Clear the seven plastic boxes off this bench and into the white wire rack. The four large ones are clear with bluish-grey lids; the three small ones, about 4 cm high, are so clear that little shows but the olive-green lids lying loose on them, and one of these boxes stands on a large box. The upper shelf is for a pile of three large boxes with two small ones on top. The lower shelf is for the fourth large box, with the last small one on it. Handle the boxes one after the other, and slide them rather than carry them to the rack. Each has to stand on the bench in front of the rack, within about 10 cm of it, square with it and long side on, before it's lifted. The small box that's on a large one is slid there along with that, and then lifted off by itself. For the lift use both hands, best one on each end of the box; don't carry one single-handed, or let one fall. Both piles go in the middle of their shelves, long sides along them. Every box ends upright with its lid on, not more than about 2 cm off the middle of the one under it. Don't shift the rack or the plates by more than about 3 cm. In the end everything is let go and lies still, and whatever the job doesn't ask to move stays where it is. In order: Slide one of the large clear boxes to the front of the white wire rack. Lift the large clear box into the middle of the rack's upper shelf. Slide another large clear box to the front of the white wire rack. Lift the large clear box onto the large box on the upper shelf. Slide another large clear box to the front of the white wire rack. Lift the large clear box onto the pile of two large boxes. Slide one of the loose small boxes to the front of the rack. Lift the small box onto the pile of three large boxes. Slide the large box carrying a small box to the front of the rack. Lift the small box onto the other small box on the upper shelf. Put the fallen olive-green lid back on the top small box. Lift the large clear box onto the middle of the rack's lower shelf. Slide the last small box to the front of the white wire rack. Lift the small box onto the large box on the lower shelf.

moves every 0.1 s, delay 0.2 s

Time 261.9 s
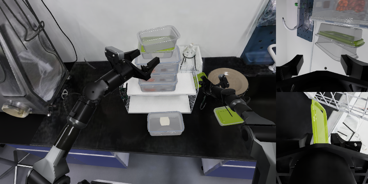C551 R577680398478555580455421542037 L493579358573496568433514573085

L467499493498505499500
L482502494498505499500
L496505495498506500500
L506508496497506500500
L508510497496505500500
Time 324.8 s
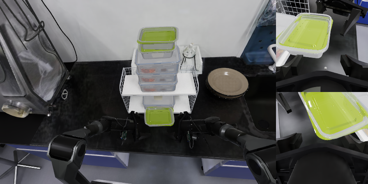C551 R521683336426558533544505590085 L489681337583555511514498401085

R497472519502503508500 L500474529500490496500
R497482522502504506500 L501484532501489497500
R497488524502505505500 L502491533501489498500
R497494525501505505500 L503496535500488498500
R497497525501505504500 L504500533500488499500
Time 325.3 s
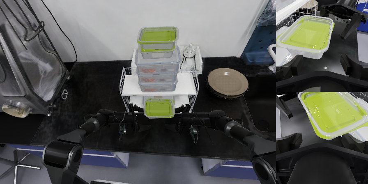C551 R521674343423552538547506588085 L491673344584551517520499402085

R497498525501505504500 L504501531500489499500
R497497525502505504500 L504501531500490499500
R496495525502505504500 L504499532500490499500
R496493526502506504500 L503497533500489499500
R496492527502506504500 L503495533501489499500
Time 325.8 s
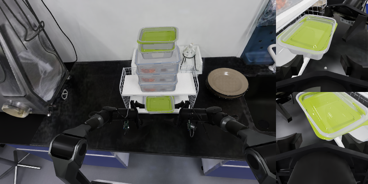C551 R522677351426552542552506585085 L493676352583552522527498404085

R495492527502506505500 L502495533501488499500
R495493527502506505500 L501495534501488499500
R495491519502504504500 L499494527501490498500
R495489511502502504500 L498491520501492498500
R494488505502501504500 L497489516501493498500
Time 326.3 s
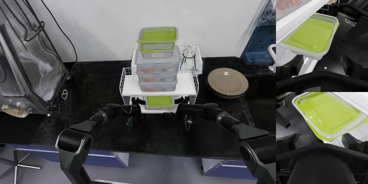C551 R522679360428551547558506581085 L495679360580553527534498406085

R494488504502501503500 L496488515502493498500
R495488504502501503500 L496488514502494498500
R495488503502500503500 L496488514502494499500
R495490502502500503500 L497489511502495499500
R496492501 L497492508501496499500
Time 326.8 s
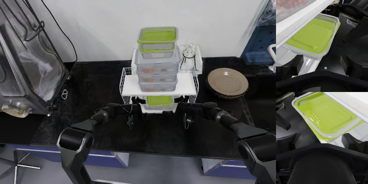C551 R522678362428550548559507580085 L495678362580553529536497407085

R497494500 L498494504
R499496499 L498495502
R499497499 L498496501
R500498499 L499497501
R500498499
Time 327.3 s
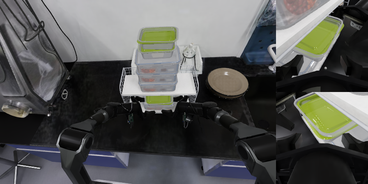C551 R521677362428549549559507580085 L495677364579552532539498408085

hold
hold
hold
hold
hold
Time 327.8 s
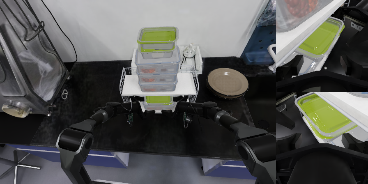C551 R521677362427548549559507581085 L494676364579552533539498408085

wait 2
R500502508500502500500 L502502507500498500500
R499503516500504500500 L504502515500496500500
R499504523500505501500 L505505521500495500500
R499508526499506501500 L507509522500494500500
R500512522498506500500 L508513517499496500500
R499514517498505500500 L508514512499497500500
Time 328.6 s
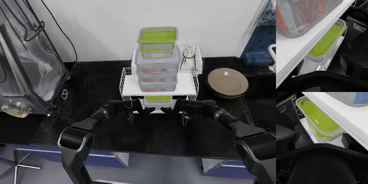C551 R520676368428546552561506579085 L495676371577551538545499411085

R499513511499503500500 L506512506
R499511508 L506510502
R504508508499504499500 L501506504501499501500
R509505510499505498500 L497503506500497502500
R510504510499506498500 L496503506500497502500
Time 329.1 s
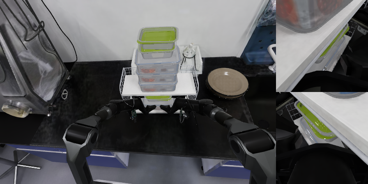C551 R520679371430547554563507577085 L496680374576551540548498412085

R511505510499506498500 L495504506500496502500
R511506509499506498500 L495505505500497502500
R511506509498505498500 L495504505500497502500
R511506509499505498500 L495504505499497501500
R511506508499505498500 L495504505499497501500
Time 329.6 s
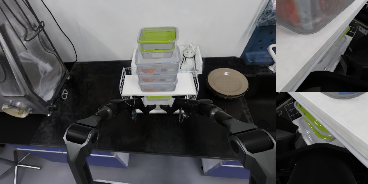C551 R520679371430547554564507576085 L496679374575551541549498413085

R511506508499505498500 L495504504500497501500
R511507508499505498500 L495504504
R510506507499504498500 L496504504
R507504505499503499500 L497504502
R504502503 L497504501
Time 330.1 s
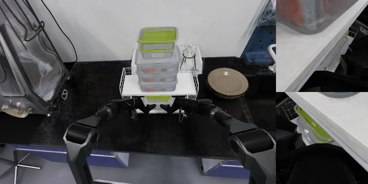C551 R521680372432548556566506575085 L495679375574551543550499414085

R503501502 L498503500
R502500501 L499502500
R502500501 L499502500
L499502500
hold
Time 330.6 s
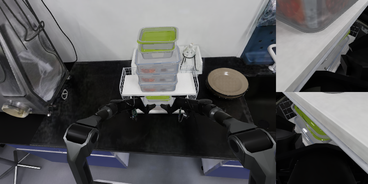C551 R522681373433548556567507574085 L495680375574552543551499414085

hold
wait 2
R504500495500498501500 L495499496499502499500
R507499491500496502500 L492499493499504499500
R507500485499494502500 L488499488500506499500
R505500480500493501500 L485498484500507499500
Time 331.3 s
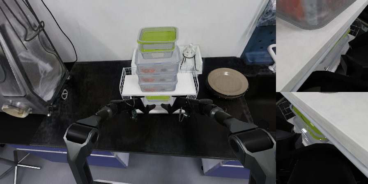C551 R524681373433548557567507574085 L494681375574552542550498414085

R500499471500492500500 L488495475501509499500
R498497465500490499500 L492494469500510499500
R496499455500488499500 L495495459500513499500
R496501448500486499500 L496497451500515499500
R500502444499485499500 L495498447500516499500
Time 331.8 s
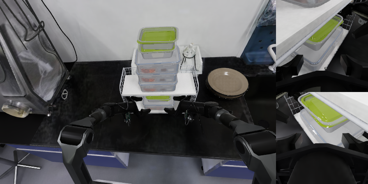C551 R526681361428549549560509580085 L487681364579552533541496409085

R503503443499485500500 L493499447500516499500
R509496448500489500500 L487493453500511499500
R512491452500493500500 L482488458500507499500
R514486455501496500500 L478483462501504500500
R514485456501497500500 L477483463501503500500
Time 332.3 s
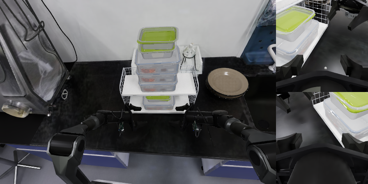C551 R529679345424551540550507586085 L482679348582552523528497404085

R508492468500497501500 L486490473
R501499480499497501500 L495498484498503499500
R497505488498497501500 L501502492497502498500
R496507490497497501500 L502503494496502498500
R496508491497497501500 L502504494496502498500
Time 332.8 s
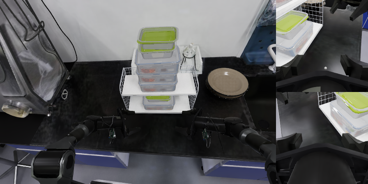C551 R533673336424550542550503586085 L476674340582552524527501404085

R496508491497497502500 L503503494497502498500
R497507493497498502500 L502504496497501499500
R498505495 L501504497
R499505498 L500504499
R499503500 L500503499
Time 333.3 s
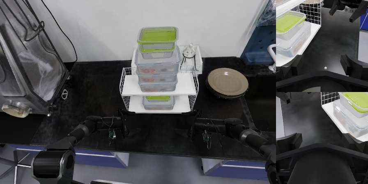C551 R533674334423550540548505587085 L476674339583552522526500403085

R500502500 L500502500
hold
hold
hold
hold
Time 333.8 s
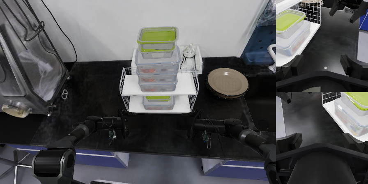C551 R533675333422550539548506588085 L476674338583552521526498403085

hold
hold
hold
hold
hold
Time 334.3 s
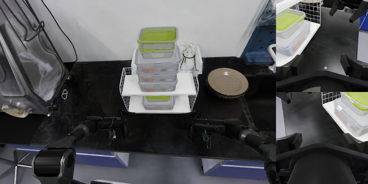C551 R533675333422550539548507587085 L476675338583552521526498403085

hold
hold
hold
hold
hold
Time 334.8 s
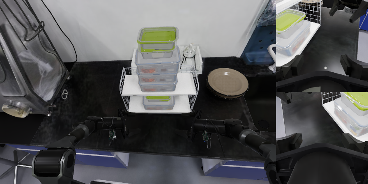C551 R533675333422550539548507587085 L476675338583552521526498403085

done
